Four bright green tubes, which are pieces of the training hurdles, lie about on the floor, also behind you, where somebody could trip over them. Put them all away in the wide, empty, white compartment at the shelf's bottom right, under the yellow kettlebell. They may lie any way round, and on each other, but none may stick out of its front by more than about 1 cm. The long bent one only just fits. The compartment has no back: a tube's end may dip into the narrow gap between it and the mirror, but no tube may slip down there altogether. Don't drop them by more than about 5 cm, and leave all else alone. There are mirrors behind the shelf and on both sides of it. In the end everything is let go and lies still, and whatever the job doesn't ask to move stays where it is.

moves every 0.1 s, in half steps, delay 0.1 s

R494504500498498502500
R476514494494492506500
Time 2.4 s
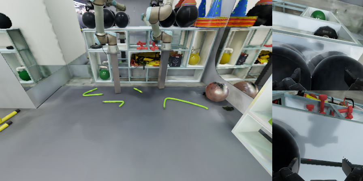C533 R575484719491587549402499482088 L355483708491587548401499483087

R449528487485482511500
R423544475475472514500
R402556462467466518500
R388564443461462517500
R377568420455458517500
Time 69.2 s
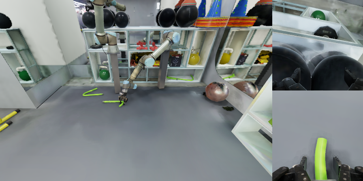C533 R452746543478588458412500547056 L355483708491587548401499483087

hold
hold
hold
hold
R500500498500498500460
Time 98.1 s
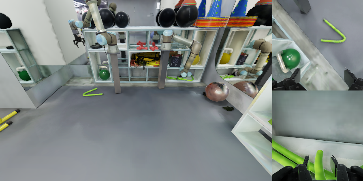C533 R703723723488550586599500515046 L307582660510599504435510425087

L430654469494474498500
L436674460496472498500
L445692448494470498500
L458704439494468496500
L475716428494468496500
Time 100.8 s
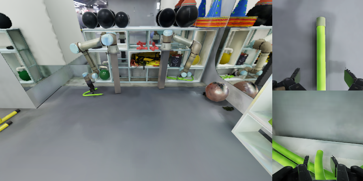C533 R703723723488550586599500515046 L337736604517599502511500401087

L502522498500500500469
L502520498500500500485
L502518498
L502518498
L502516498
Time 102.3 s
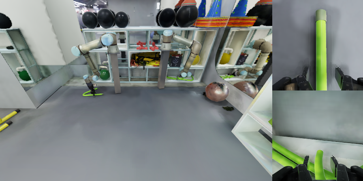C533 R703723723488550586599500515046 L337744604517599502511500401056

L502506498
L502506498
L502506498
L502506498
L502506498500498498500
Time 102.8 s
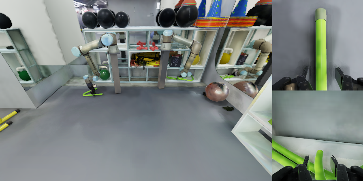C533 R703723723488550586599500515046 L338746604517599502511500401056

L502506498
L502506498
L502504498
hold
hold
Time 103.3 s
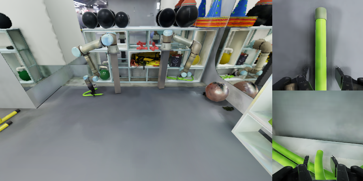C533 R703723723488550586599500515046 L338747604518598502512500401056

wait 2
L502502500500500500460
L500500500500500500460
L500500500500500502460
L498500502500500502460
L498500500500500500476
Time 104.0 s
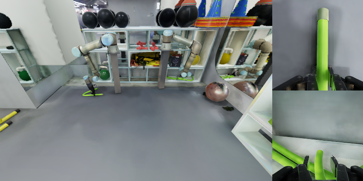C533 R703723723488550586599500515046 L338747603518598502512500401024

L500500500500500500478
L500500500500500500478
L500500500500500500478
hold
hold
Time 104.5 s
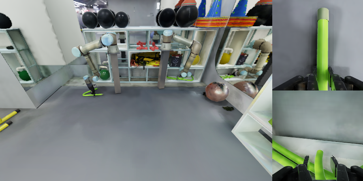C533 R703723723488550586599500515046 L338747603518598502512500401023

hold
hold
L500488500
L498476500
L496466500
L494464502
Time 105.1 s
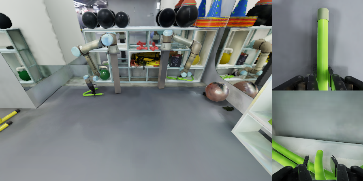C533 R703723723488550586599500515046 L339744603518598502512500401023

L496464500
L494464500
L494466500
L494466500
L496478500
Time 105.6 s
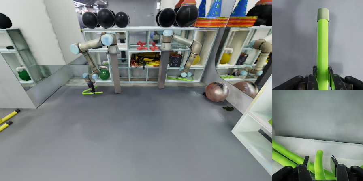C533 R703723723488550586599500515046 L339737603518598502512500401023

L494490500
L496498500
L496498500
hold
L496498500
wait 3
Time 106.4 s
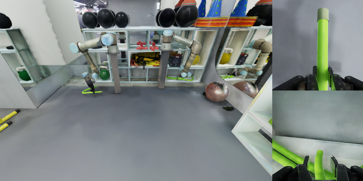C533 R703723723488550586599500515046 L338735603518598502512500401023

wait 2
L498500496500496500490
L495496486500488500490
L488490465500474500490
L484484445500458500490
L481478423498444500490
L482474405498434500490
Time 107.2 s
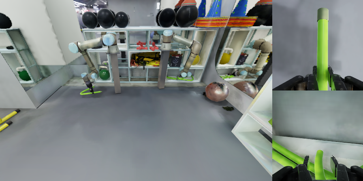C533 R703723723488550586599500515046 L336733596517598505531500405023

L486466383498422500490
L495460361500412500490
L506454342500404498490
L521450327500398496490
L540444314500392496490
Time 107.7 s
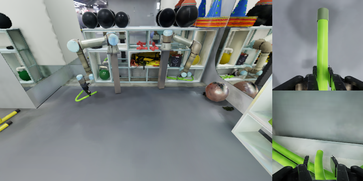C533 R703723723488550586599500515046 L335725570512598513578499438023

L563438306500388496490
L587432299502384496490
L611428299502382496490
L637424303504382496490
L660422314504384496490
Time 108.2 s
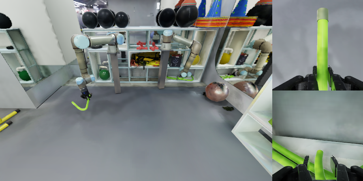C533 R703723723488550586599500515046 L354709521499598520595495532023

L680420327506384496490
L694420348508388497490
L705420369508394499490
L708424391508400499490
L704428413508408499490
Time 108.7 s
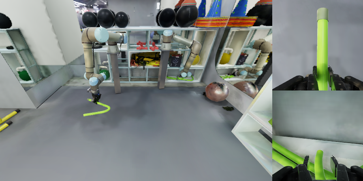C533 R703723723488550586599500515046 L397691485484597517534489593023

L693432432508416499490
L677438453506426500490
L654446468506436500490
L628456480506448502490
L593466488504462500490
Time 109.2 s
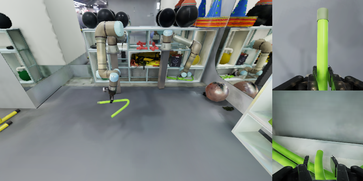C533 R703723723488550586599500515046 L439677472476596510474484595023

L557480494502478500490
L522490495500490500490
L506498498
hold
hold
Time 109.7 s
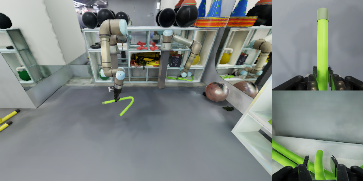C533 R703723723488550586599500515046 L449673471474596508461482590023

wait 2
R503498486500506506500
R515492449497522518500
R529482398496542534500
R535472356497560546500
R529468334500570554500
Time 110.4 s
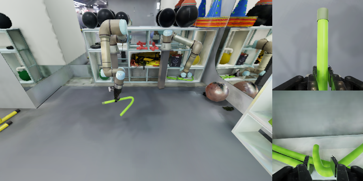C533 R706721711495550586599514497046 L449673471474596508461482590023

R515466329502574558500
R504466344506568555500
R496470373507556545500
R493480419506536528500
R494490464503518512500
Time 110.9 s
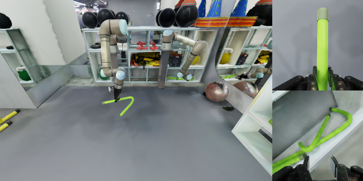C533 R709714678519551584572551453046 L449673471474596508461482590023

R499498492
hold
hold
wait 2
R507500480498504502500
R525500423492516503500
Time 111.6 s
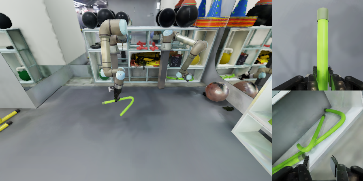C533 R708713675522550583568553450046 L449673471474596508461482590023

R545498335483536509500
R553492243477556513500
R536484170473572518500
R513486268481550513500
R481478238479558515500
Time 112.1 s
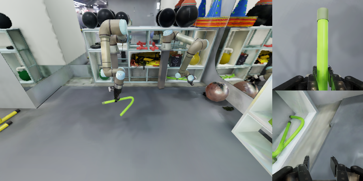C533 R716712628544564563540549422046 L449673471474596508461482590023

R438466187477572517500
R442468224481564515500
R403460233483566515500
R358448218483574515500
R370452251483566513500
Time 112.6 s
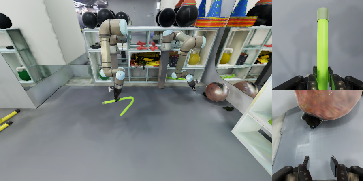C533 R703705568558577527492538408046 L449673471474596508461482590023

R359450296485558509500
R344448313487558509500
R360454339489550507500
R393464393492536505500
R426476433494524504500
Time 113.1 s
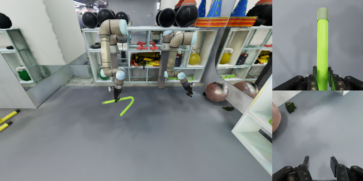C533 R670694522556583491448527419046 L449673471474596508461482590023

R437478446496520504500
R485492485
R498496496
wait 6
R472502474498508502500
R390502405489528507500
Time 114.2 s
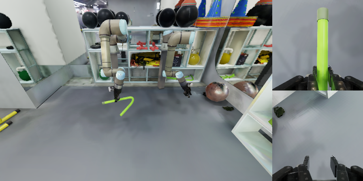C533 R662691514553583484440524424046 L449673471474596508461482590023

R265498320479558517500
R309500361485546513500
R231488348481560517500
R126468341473580520500
R164468364475572518500
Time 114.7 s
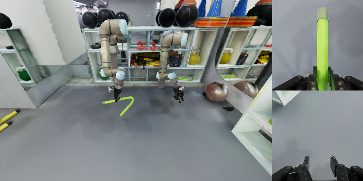C533 R615689482532584456414507450046 L449673471474596508461482590023

R141452414473576516500
R290472464485544509500
R136436464473572516500
R137426510471572516500
R182434513473562514500
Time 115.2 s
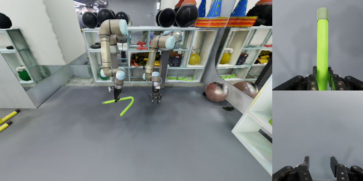C533 R539677464490574433401489503046 L449673471474596508461482590023

R271450539479546511500
R351466534488530505500
R376474530490526505500
R473498510498506500500
R502506504
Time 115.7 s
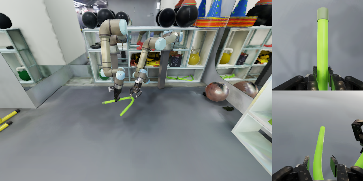C533 R492666469463562431408485536046 L449673471474596508461482590023

R504506504
R500504502
R500504502
R500504502
R500504504
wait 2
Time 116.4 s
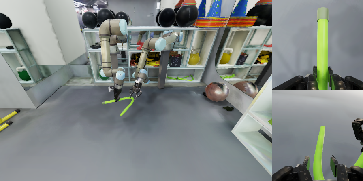C533 R492667470463562431408485536046 L449673471474596508461482590023

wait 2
R500508496500500500510
R498516494500500500510
R497522490500498500510
R499520492
R499518492
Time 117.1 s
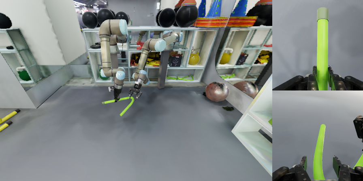C533 R492670469464562431408486535056 L449673471474596508461482590023

R498516494
R498514494
R500512494
R500512494
R500510494500498500500
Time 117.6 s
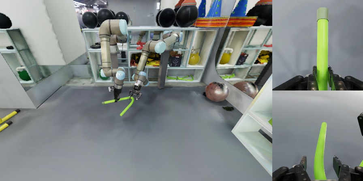C533 R491673467464562430407485535056 L449673471474596508461482590023

R500510494
R500508496
R498508496
R498506498
R498506496
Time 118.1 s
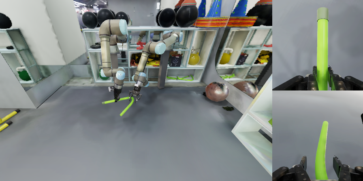C533 R491675467465562430407485534056 L449673471474596508461482590023

R500506498
R498506498
R500504498
R500504496
R500504498
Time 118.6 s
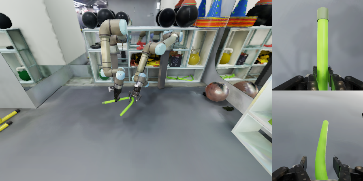C533 R491676466465562430407485534056 L449673471474596508461482590023

R500506496
R500506496500498500500
R500506496
R500504498
R498504498
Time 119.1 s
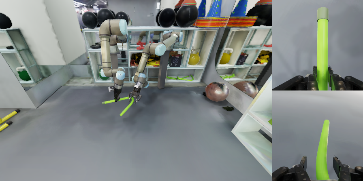C533 R491677465465562430407485533056 L449673471474596508461482590023

hold
hold
hold
hold
R500500500500500500460
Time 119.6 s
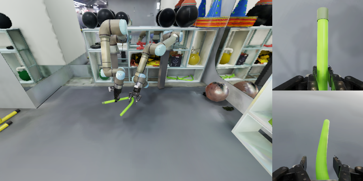C533 R491678465465562430407485533056 L449673471474596508461482590023

R500500500500500500460
R500500500500500500460
R500500500500500500460
R502500498500500500474
R502500498500500500475
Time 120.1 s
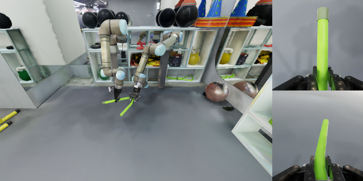C533 R490678466465562430407485534025 L449673471474596508461483590023

R502500498500500500475
R504500498500498500475
hold
hold
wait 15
L498500502500500500534
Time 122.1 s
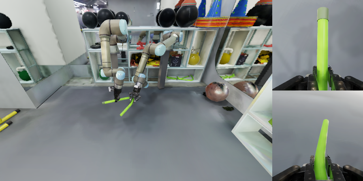C533 R490678466465562430407485533025 L449673471474596507461482590023

L498500502500500500534
L498500502500500500534
L500500500500502500525
L500500500500500500512
hold
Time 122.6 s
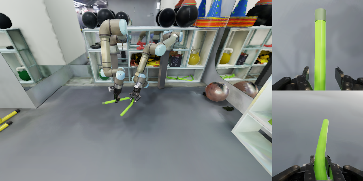C533 R491678465466562430407485533025 L449673471474596508461482591056

hold
hold
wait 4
L502488498
L504478496
L506468496
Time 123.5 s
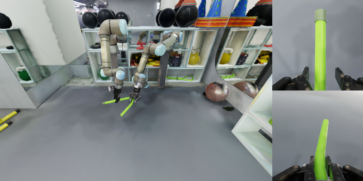C533 R491678465465562430407485533025 L449673471474596507461483590056

L508468499
L508468499
L506480498
L506480498
L506478498
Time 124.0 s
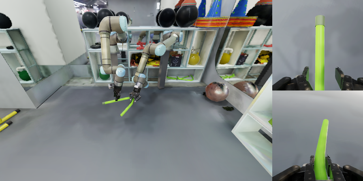C533 R491678465465562430407485533025 L450666470474596507461483591056

L508468497
L508468497
L508468497
L506480498
L504492500
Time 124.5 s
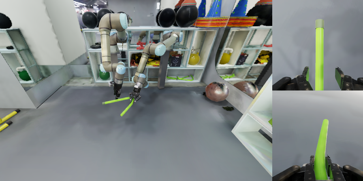C533 R491678465465562430407485533025 L451659469474596507461483591056

hold
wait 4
R523500491500496500490
R592502472500478502490
R694502447500454504490
R801498438497430508490
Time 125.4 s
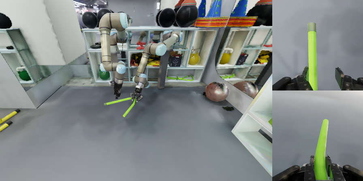C533 R501678462471562427405485525025 L451659469474596507461482590056

R721496458498450504490
R770490476496438506490
R849478501491420507490
R812480504491430507490
R826468545488426507490
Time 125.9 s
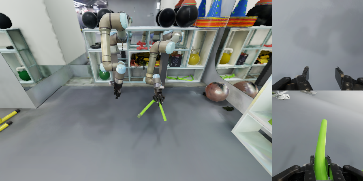C533 R570676456510558420406479473025 L451659469474596507461482590056

R874450597482412507490
R839456592484420505490
R810442631480424501490
R828424688474416498490
R789434671478426499490
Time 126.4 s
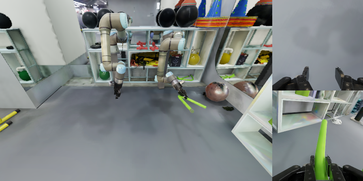C533 R630667471547551428431471434024 L451659469474596507461482590056

R740426686476432496490
R728412719474430494490
R702422698478438493490
R647428680481450491490
R623430678481452489490
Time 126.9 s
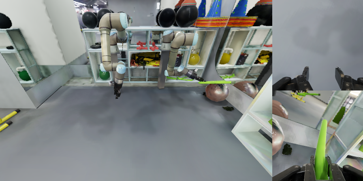C533 R696648521585537462481455413024 L451659469474596507461482590056

R636416713479446489490
R574446629487468491490
R530476556494486496490
R507496514
R502502504
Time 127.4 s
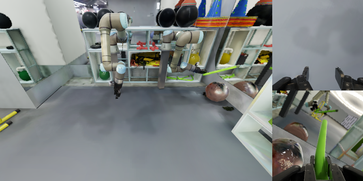C533 R716635552595527484501445416024 L451659469474596507461482590056

hold
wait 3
R509512515502498502490
R533544550504490506490
R563590606509478513490
R587636672513464521490
